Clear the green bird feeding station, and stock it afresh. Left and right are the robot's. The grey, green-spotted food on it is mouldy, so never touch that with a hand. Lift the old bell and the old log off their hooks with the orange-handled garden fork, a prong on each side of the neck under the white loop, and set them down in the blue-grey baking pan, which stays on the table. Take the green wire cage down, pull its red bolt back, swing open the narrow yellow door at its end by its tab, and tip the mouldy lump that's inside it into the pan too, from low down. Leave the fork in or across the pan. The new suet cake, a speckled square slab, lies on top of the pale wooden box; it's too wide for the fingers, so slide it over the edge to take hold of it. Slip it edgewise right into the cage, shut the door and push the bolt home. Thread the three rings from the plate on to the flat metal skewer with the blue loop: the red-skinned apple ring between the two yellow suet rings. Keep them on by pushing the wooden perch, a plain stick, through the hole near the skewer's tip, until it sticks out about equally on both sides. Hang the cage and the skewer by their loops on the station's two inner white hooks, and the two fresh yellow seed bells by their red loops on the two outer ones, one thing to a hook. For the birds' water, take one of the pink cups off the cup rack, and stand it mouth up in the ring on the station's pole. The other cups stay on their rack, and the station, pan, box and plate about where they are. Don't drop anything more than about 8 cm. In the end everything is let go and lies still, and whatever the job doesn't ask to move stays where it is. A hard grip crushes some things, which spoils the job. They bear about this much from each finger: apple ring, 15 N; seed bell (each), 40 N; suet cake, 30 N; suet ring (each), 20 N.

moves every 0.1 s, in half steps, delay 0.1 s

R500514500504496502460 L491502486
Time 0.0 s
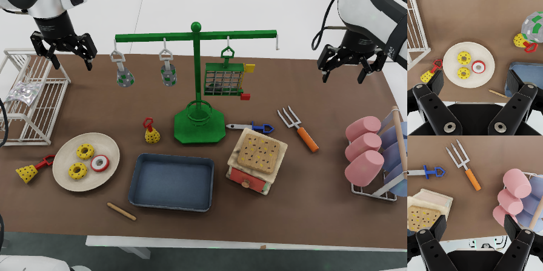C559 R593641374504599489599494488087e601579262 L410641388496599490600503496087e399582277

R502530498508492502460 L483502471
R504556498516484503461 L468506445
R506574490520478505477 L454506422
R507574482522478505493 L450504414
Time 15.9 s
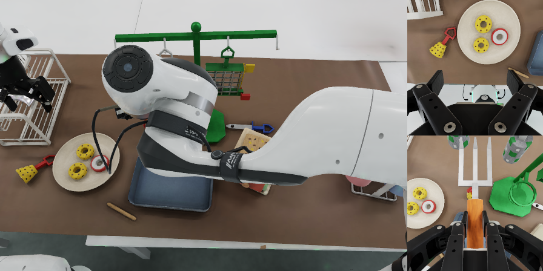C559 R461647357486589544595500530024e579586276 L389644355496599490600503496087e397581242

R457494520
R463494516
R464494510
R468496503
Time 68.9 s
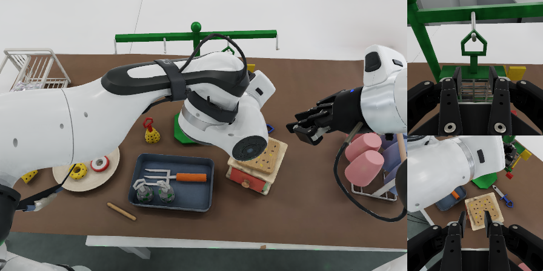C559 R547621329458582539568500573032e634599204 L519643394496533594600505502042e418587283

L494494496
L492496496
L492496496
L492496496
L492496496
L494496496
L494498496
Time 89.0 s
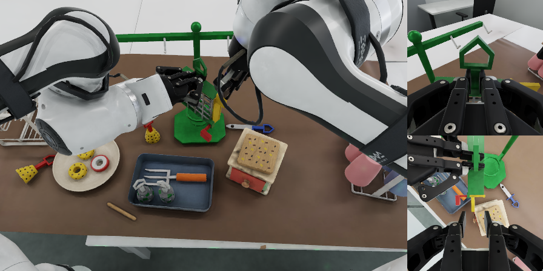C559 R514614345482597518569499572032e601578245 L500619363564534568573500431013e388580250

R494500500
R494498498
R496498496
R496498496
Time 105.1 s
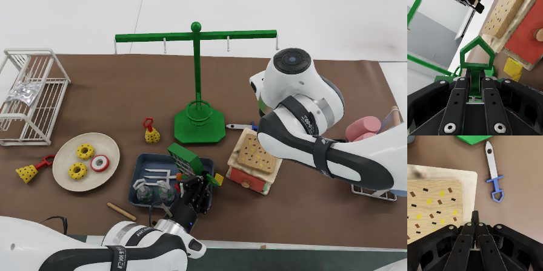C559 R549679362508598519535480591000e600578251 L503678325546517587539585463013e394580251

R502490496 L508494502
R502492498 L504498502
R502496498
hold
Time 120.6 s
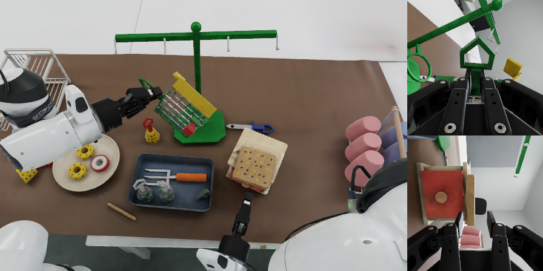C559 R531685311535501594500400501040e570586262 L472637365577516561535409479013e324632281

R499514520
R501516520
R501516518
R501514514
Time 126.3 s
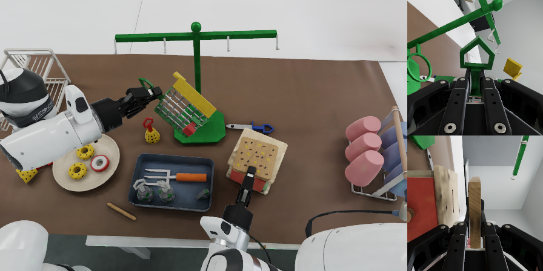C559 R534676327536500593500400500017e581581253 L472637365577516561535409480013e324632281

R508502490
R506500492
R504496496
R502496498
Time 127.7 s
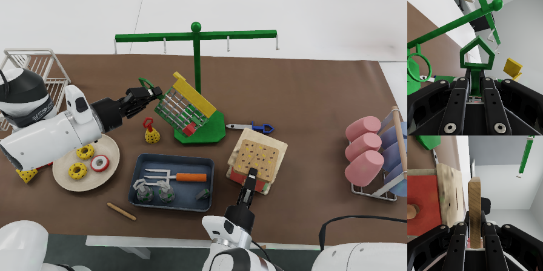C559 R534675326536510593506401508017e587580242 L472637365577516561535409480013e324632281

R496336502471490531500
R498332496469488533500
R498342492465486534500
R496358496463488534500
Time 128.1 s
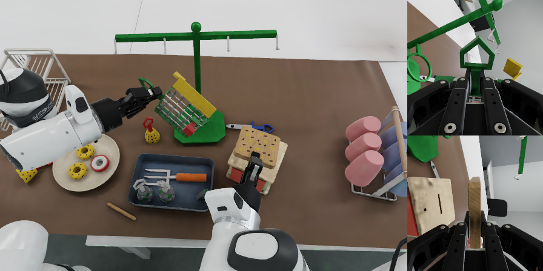C559 R533653328531530590521405524017e609584219 L472637365577516561535409480013e324632281

R490368500459488534500
R484370505457490534500
R480372509455490532500
R478372511455490532500
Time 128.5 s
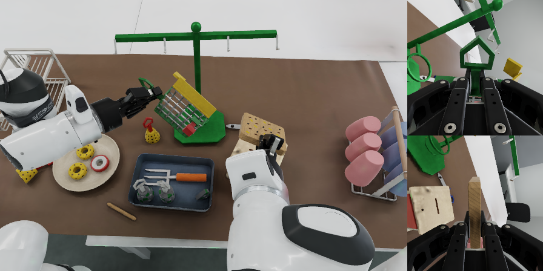C559 R533632327518551584538417542017e625590213 L472637365577516561535409480013e324632281

R478372511455490530500
R482372511455490528500
R482372511453490528500
R477380515453490528500
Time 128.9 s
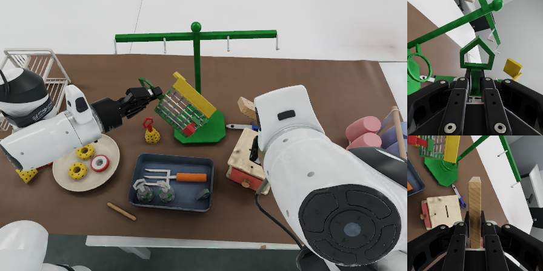C559 R531612327502569573549436559017e629590216 L472637365577516561535409480013e324632281

R467388522451492526500
R442418539451492526500
R420442552451490524500
R426472551463492514500
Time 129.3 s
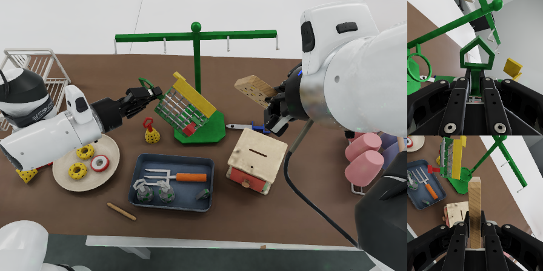C559 R529593326484580557557460572017e629587223 L472637365577516561535409480013e324632281

R419500558464494512500
R413518558464494512500
R416524554466492512500
R417536560467492514500
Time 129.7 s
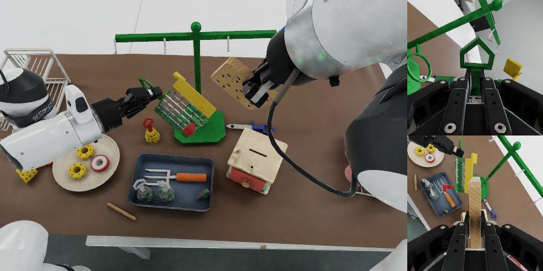C559 R519591331473586544558478578017e622582232 L472637365577516561535409480013e324632281

R417544560469492515500
R428546553475492513500
R440550547480494509500
R452550538486494505500
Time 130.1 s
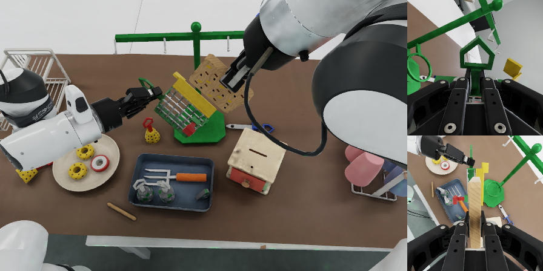C559 R510595336464588531557494582017e617580239 L472637365577516561535409480013e324632281

R457550532488494503500
R465544528490494500500
R471546525492496498500
R475546523494496498500
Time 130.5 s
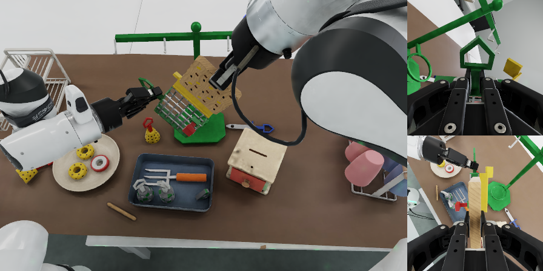C559 R505599339461588527557500582017e614579242 L472637365577516561535409480013e324632281

R477546521496496496500
R479546521496496496500
R481544519496496496500
R481544521496496496500
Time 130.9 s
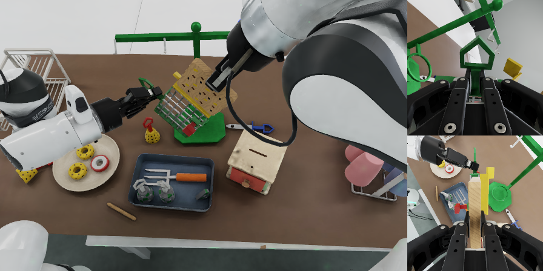C559 R504601340461588527557500582017e613579243 L472637365577516561535409480013e324632281

R481544521496496496500
R481542519496496496500
R483538519496496496500
R485534517496496496500
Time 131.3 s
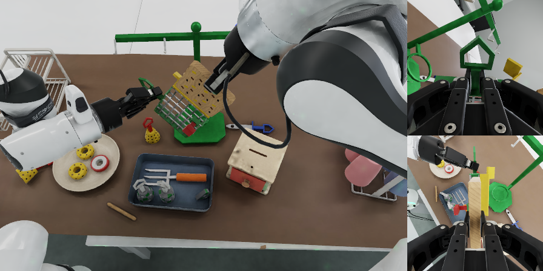C559 R503603341461588527557500582017e613579243 L472637365577516561535409480013e324632281

R485530517496496496500
R487528515496496496500
R487526515496496496500
R491518512
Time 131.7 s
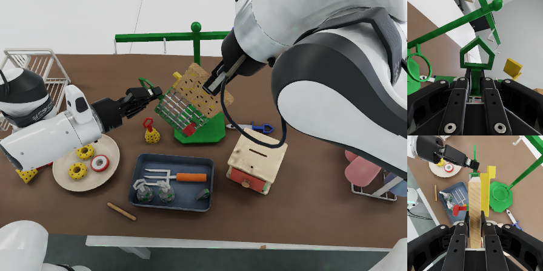C559 R502606341462589526556500583017e612579244 L472637365577516561535409480013e324632281

R494506506
R498496502
R500488498
R500488498
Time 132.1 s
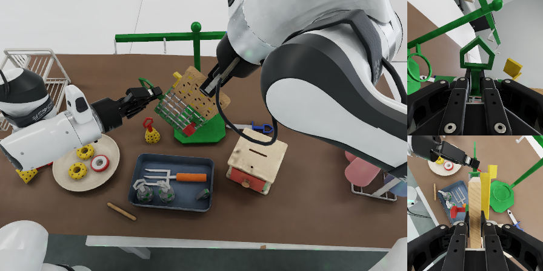C559 R501609343462589525555500583017e611578246 L472637365577516561535409480013e324632281

R502492498
R502498498
R504502498
R504504496
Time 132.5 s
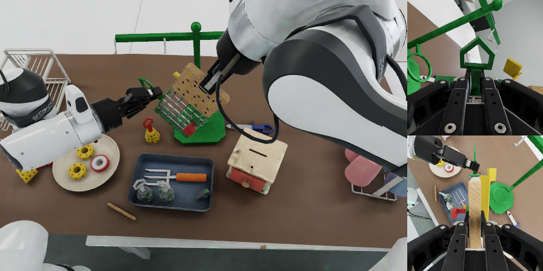C559 R501607343461589525555500583017e611578246 L472637365577516561535409480013e324632281

R504502498
R502502498
hold
hold
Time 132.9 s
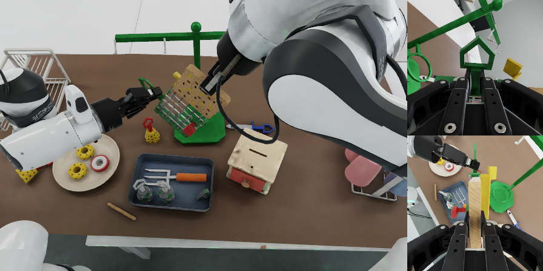C559 R501607343462589525555500583017e611578246 L472637365577516561535409480013e324632281

hold
R500502500
R498504502498500502500
R496508502
R494512504498500504500
R496514506
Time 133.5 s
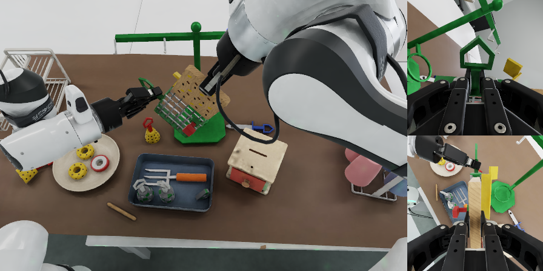C559 R501607342461589524555502583017e611578246 L472637365577516561535409480013e324632281

R496514508500500506500
R498512508
R498510508
R500510506
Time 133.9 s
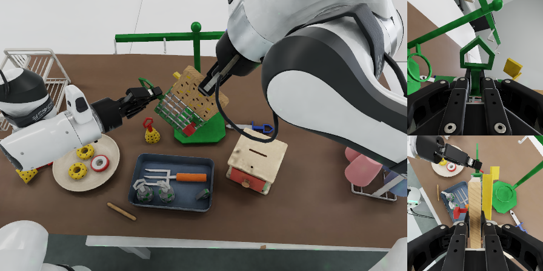C559 R500608342460589523555503583017e611578246 L472637365577516561535409480013e324632281

R498510506
R500512504
R500510502
R500510500
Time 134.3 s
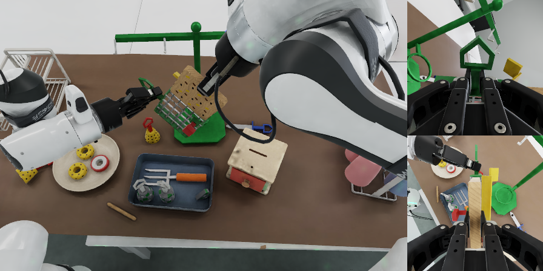C559 R500609343459588524555503583017e611578246 L472637365577516561535409480013e324632281

R500510500
R498512500
R496514500
R494516502
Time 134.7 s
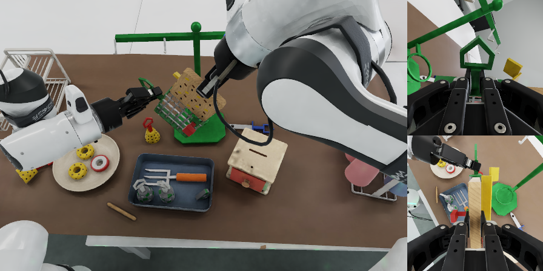C559 R499611344459588524555503583017e611578246 L472637365577516561535409480013e324632281

R492516502
R490518504
R490518504
R486524507
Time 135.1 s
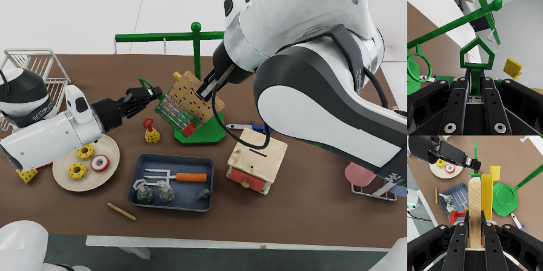C559 R499614344459588524555503583017e611578246 L472637365577516561535409480013e324632281

R482528509
R479538513
R477542513
R475546515
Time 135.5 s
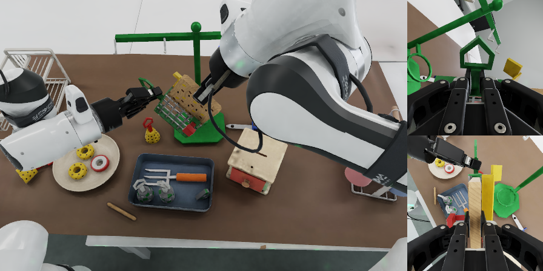C559 R497618346459588524555503583017e610578247 L472637365577516561536409479013e324632281

R475544513
R480534511
R482528509
R484522507
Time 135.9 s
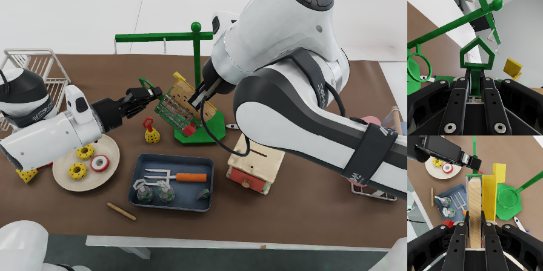C559 R494625348459588524555503583017e607578249 L472637365577516561536409479013e324632281

R486520505
R486516503
R486514503
R486516503
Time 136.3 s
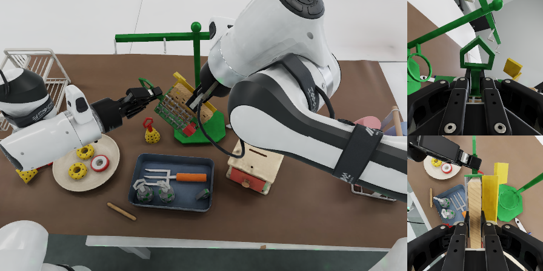C559 R493628349459588524555503583017e606578250 L472637365577516561536409479013e324632281

R486516503
R486514503
R488512503
R490508500
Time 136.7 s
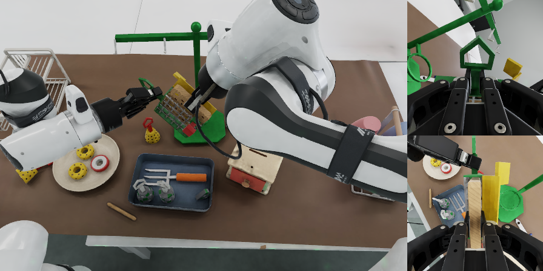C559 R492630349459588524555503583017e605578250 L472637365577516561536409479013e324632281

R492506500
R492502498
R492502498
R492502498
R492502498
R492502498
R494500498
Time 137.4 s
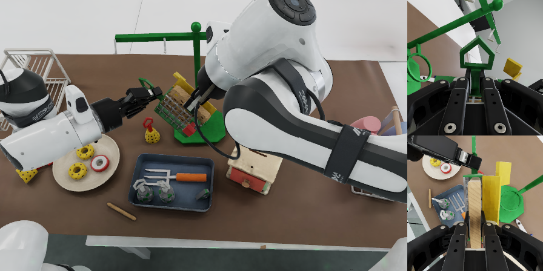C559 R492631349459588524555503583017e605578251 L472637365577516561536409479013e324632281

R494498498
R496498500
R498496500
R498496502
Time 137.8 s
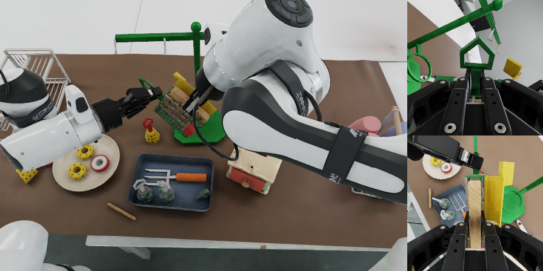C559 R491631349459588524555503583017e604578251 L472637365577516561536409480013e324632281

R500496502
R500496502
R500496502
R500496502
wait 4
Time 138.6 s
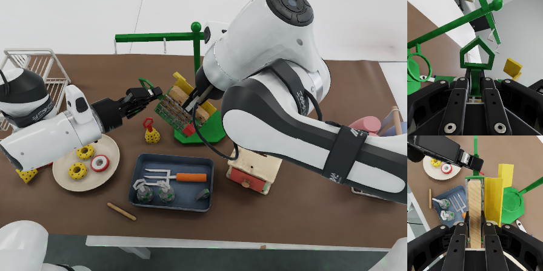C559 R491630349459588524555503584017e604578251 L472637365577516561535409480013e324632281

hold
R500502500498500498506
R500500500498500498506
R502500500500500498506
hold
R504506498
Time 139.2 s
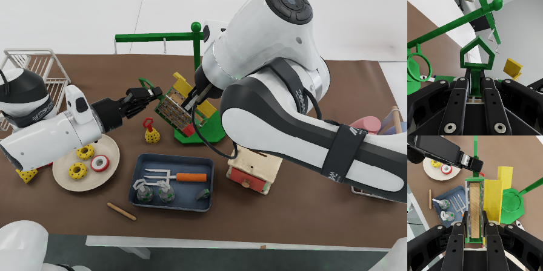C559 R490630349459588524555503584023e604578251 L472637365577516561535409480013e324632281

R504506498
R504504498
R502504500
hold
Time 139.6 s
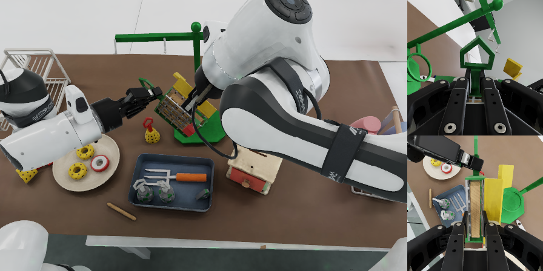C559 R491630349459588523555503584023e604578251 L472637365577516561535409480013e324632281

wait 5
R506494500
R508488498
R514474493
R520460489
R527448485
R531442483
R529450485
R525458487
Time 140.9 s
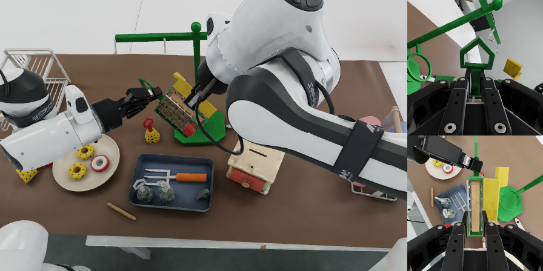C559 R493625348459588523555503584023e605578250 L472637365577516561535409480013e324632281

R526474497498498502500
R526486507494496504500
R533496527484488511477
R538502538475482517477
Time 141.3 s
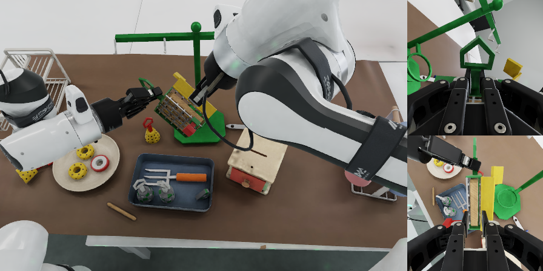C559 R496622348458588522554505584023e607578249 L472637365577516561535409480013e324632281

R538506554467478524477
R531510567463476526493
R511518564465478524500
R495524560471480521500
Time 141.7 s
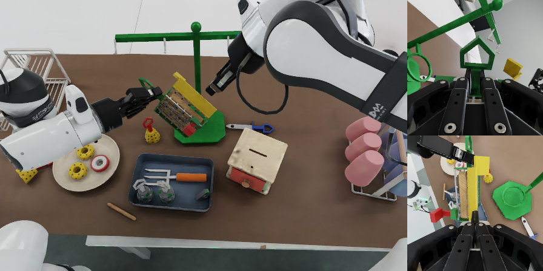C559 R504624354448585503544524587000e606578254 L472637365577516561535409480013e324632281

R474530541481486515500
R465530526488490509500
R464526512492494506500
R470516501494496504500
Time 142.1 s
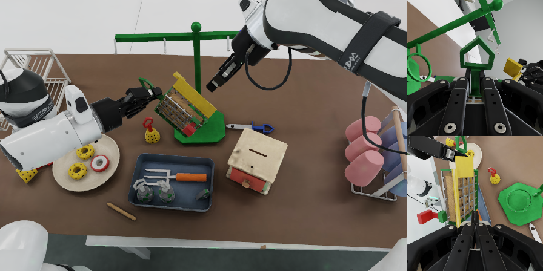C559 R503630361443581491536535586000e599579261 L472637365577516561535409480013e324632281

R476508495496496504500
R478502493498498504500
R478502493498498506500
R480500495498498506500
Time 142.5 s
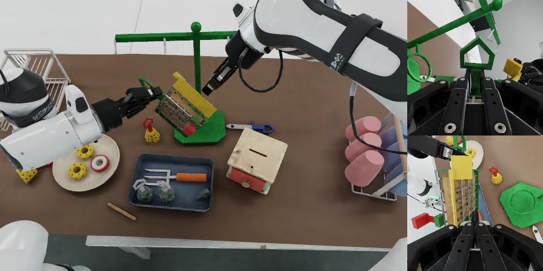C559 R501632361443581489535536586000e597579263 L472637365577516561535409480013e324632281

R480504495
R478506493
R480504495
R482502495
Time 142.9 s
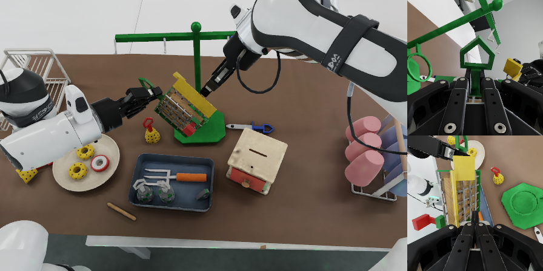C559 R499633360443581488534537586000e596579263 L472637365577516561535409480013e324632281

R486500499
R486500499
R488500499
R488500499
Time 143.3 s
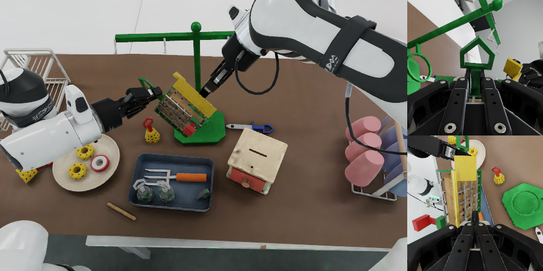C559 R499633359443581488534537586000e596579263 L472637365577516561535409480013e324632281

R490500500
R494502500
hold
hold
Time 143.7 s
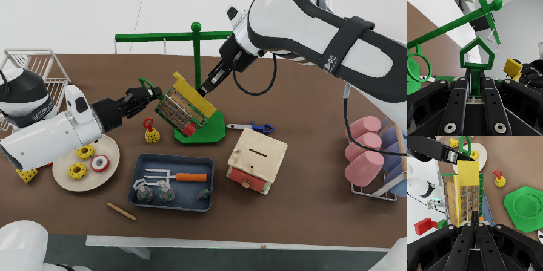C559 R497633359441580488534538586000e596579263 L472637365577516561535409480013e324632281

hold
hold
hold
hold
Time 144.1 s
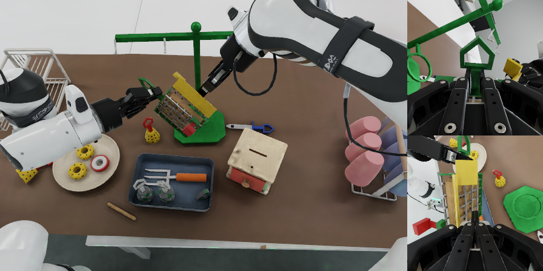C559 R497634360441580488533538586000e596579263 L472637365577516561535409480013e324632281

hold
R500496494
R500494492502502498500
R499488486504504498500
R499484478508506494500
R503478470512508489500
R508474464515512485500
R508474460519516483500
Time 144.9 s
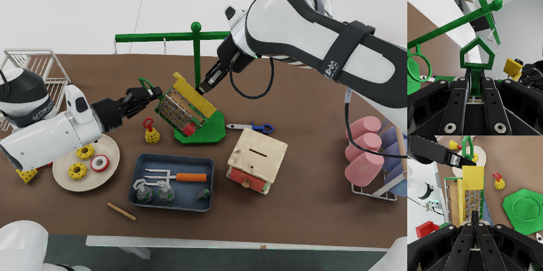C559 R495632359441581492535534587000e597579262 L472637365577516561535409480013e324632281

R508476458521518481500
R506484456523520481500
R502490458525520479500
R498500462523520481500
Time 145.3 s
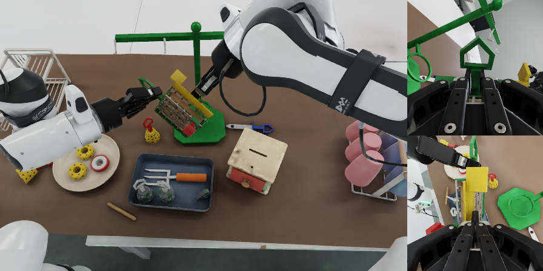C559 R494628354447585504543522588000e602578256 L472636365577516561535409480013e324632281

R495508468523518481500
R495516478521518483500
R497520486521518485500
R502520496517516487500
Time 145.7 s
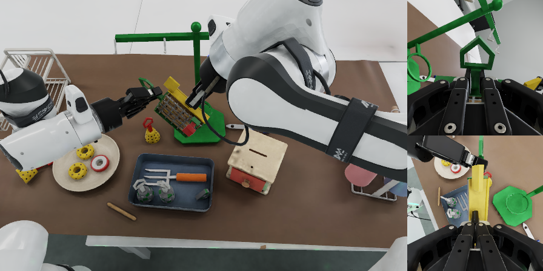C559 R490630349454587516549510586000e604578253 L472636365577516561535409480013e324632281

R506518502516514489500
R512512505512512491500
R514510507508510492500
R514510505506508492500
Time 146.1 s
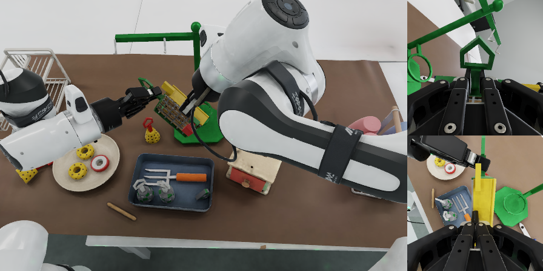C559 R489632348457588522552504585000e604578252 L472637366577516561536409480013e324632280

R516510505506508494500
R520502501506508494500
R524494497506508494500
R534476488504508494500
R541460478504508494500
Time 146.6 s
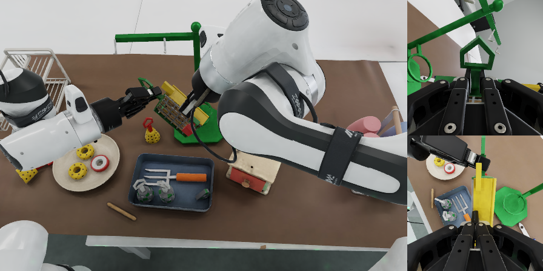C559 R489632348457587523552503585000e604578251 L472637366577516561536409480013e324632280

R544450464504508492500
R546448450504508492500
R535462436504508492500
R525478435506510492500
